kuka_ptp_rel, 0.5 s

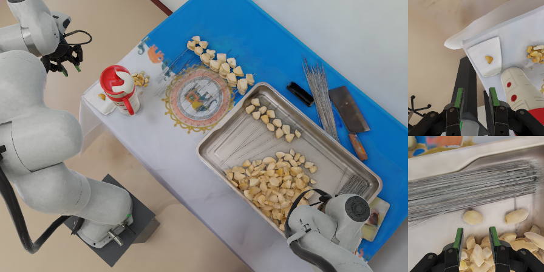R joints -32 7 34 -149 -9 155 113, 435 -280 53, -1 1 -100, -98 21 1, 42. L joints 24 -1 32 -129 0 118 -5, 268 690 197, -8 -16 -98, 89 -46 0, 41. Camera 133 -17 1363, 20 17 -97, 64 -77 0

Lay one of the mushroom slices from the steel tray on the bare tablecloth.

R: PTP_REL {A1 -0.21, A2 0.00, A3 0.16, A4 0.00, A5 -0.12, A6 -0.01, A7 0.07}
R: GRIP(42.3)
L: GRIP(40.8)
